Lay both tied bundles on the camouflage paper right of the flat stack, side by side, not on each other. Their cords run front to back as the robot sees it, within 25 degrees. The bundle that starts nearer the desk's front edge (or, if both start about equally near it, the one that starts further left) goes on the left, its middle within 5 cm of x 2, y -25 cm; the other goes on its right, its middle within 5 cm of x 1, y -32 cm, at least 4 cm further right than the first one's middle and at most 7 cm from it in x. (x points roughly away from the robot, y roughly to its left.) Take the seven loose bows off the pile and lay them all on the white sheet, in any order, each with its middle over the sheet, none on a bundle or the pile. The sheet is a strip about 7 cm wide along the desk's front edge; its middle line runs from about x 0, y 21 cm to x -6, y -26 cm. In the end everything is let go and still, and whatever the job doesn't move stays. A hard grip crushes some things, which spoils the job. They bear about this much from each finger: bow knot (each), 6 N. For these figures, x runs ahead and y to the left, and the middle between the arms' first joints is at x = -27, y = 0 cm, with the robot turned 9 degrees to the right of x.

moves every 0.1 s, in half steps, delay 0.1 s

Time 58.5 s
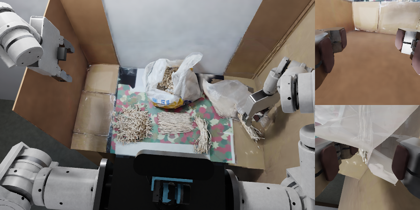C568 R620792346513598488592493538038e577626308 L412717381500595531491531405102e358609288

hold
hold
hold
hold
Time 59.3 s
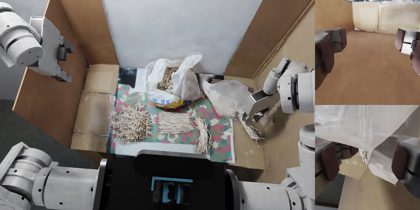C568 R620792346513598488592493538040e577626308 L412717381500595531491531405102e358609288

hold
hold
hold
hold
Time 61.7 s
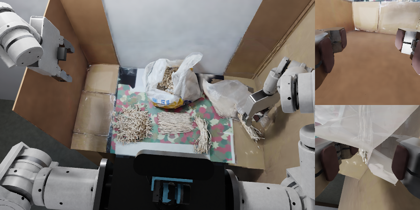C568 R620792346513598488592493538039e577626308 L412717381500595531491531405102e358609288

hold
hold
R500504500500500500520
R498508500500498500522
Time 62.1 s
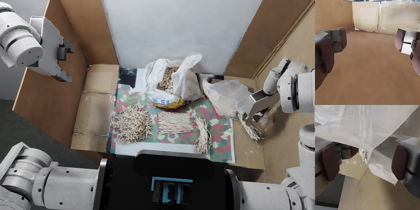C568 R620792346513598488592493538052e578626308 L412717381500595531491531405102e358609288

R500510502500500500528e533490507
R500512502500500500521e543488508
R496512502500500502507
R498512500
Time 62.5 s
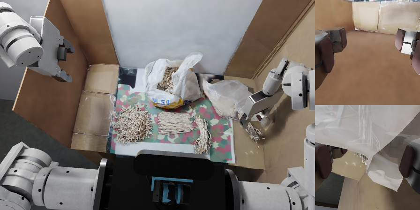C568 R620795346513598488592493538080e583625310 L412717381500595531491531405102e358609288

R500532502
R500550504e537518531
R502564502e546526540
R498572504
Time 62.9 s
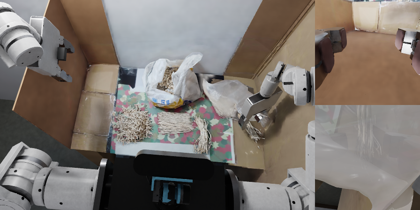C568 R621806348513598488592492538080e588629315 L412717381500595531491531405102e358609288

R498556500
R500536498
R500516500500500500460
R500506498500500500460e512500503
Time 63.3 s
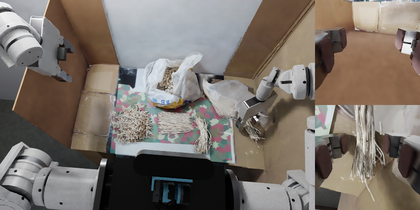C568 R620812348513598488592493538046e591633320 L412717381500595531491531405102e358609288

R500500500500500500496e512498501
hold
R500500500500500500512
hold
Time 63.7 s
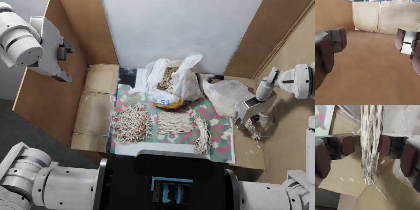C568 R621812348513599488592493538032e592633320 L412717381500595531491531405102e358609288

R500500500500500500509
hold
R500500500500500500507
hold
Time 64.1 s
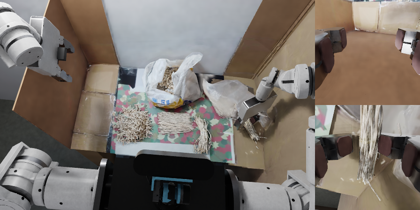C568 R621812348513599488592493538032e592633320 L412717381500595531491531405102e358609288

R500500500500500500508
hold
R500500500500500500506
hold
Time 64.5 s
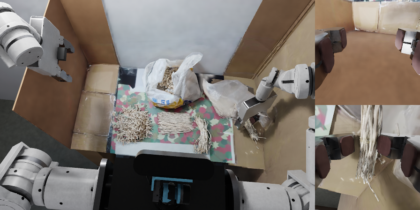C568 R621812348513599488592493538033e592633320 L412717381500595531491531405102e358609288

R500500500500500500507
hold
R500500500500500500505
hold
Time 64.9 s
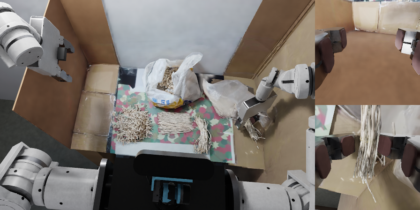C568 R621812348513599488592493538033e592633320 L412717381500595531491531405102e358609288

R500500500500500500507
hold
hold
hold
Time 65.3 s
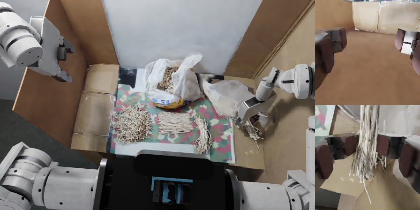C568 R621812348513599488592493538032e592633319 L412717381500595531491531405102e358609288

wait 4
R500498500
R500496500
R500476498
R498458498
R491448491498502498500
R482444481496504498500e491464469
